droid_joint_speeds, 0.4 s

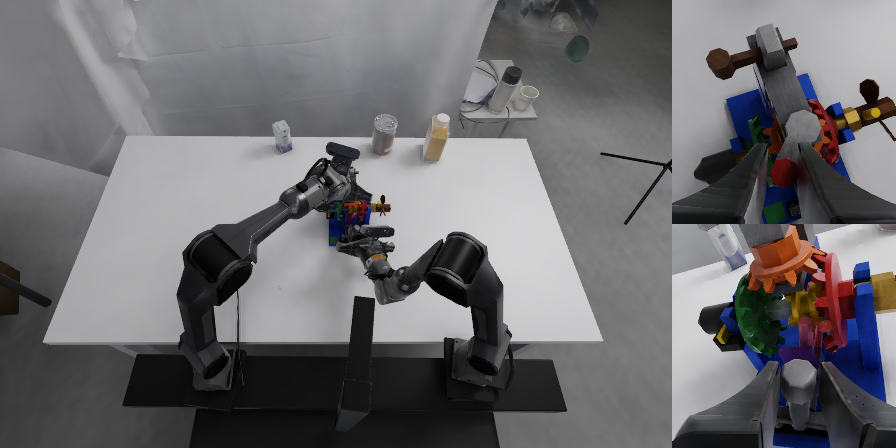R joints 72 116 -33 43 -58 11, 333 -40 71, 90 28 -34, 17 -93 -33, 23. L joints -44 106 -91 17 47 -30, 388 -5 180, 53 -21 -82, -37 -93 0, 15. Camera -173 38 927, 52 -2 -85, -1 -100 2

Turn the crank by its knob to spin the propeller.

[0.00, 0.00, 0.00, 0.00, 0.00, 0.00, 0.78, -0.03, 0.03, -0.04, 0.02, 0.02, -0.04, 0.88]
